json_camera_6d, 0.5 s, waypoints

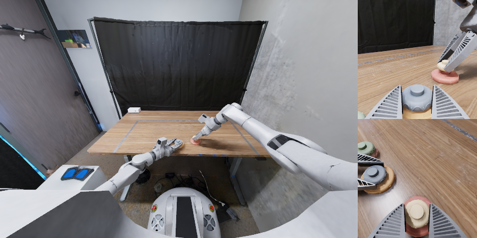R 135 146 831, -47 55 69, 58 -40 71, 46. L -6 178 811, 63 -19 75, 76 31 -56, 57. Base. Camera 588, -1 -87 -49
{"right": {"position": [0.135, 0.146, 0.831], "rotation": [-0.672, -0.729, 0.130, 0.575, -0.404, 0.711], "gripper": 0.046}, "left": {"position": [-0.006, 0.178, 0.811], "rotation": [0.124, -0.931, -0.344, 0.765, 0.311, -0.564], "gripper": 0.057}, "base": [0.000, 0.000, 0.000]}

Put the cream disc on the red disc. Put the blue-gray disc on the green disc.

{"right": {"position": [0.135, 0.150, 0.835], "rotation": [-0.669, -0.732, 0.130, 0.577, -0.401, 0.711], "gripper": 0.034}, "left": {"position": [-0.006, 0.179, 0.811], "rotation": [0.133, -0.930, -0.343, 0.761, 0.317, -0.566], "gripper": 0.042}, "base": [-0.001, 0.000, 0.000]}
